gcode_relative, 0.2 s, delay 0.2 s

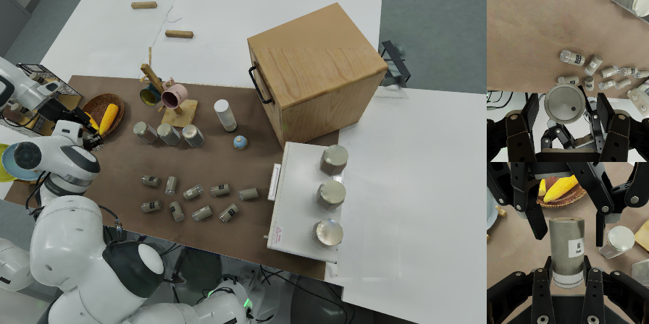R 471 202 238, 42 39 -82, 68 -73 0, 40. L 496 224 262, -27 -46 -84, 48 -83 30, 68. Camera 246 -572 936, 31 23 -92, 20 -96 -17

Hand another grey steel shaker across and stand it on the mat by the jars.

T1 G91 G1 X0.3 Y-0.4 Z-0.1 A0.0 B0.1 C-0.2 S0.0
T2 G91 G1 X-0.4 Y0.5 Z-0.3 A0.0 B-0.1 C0.1 S26.4
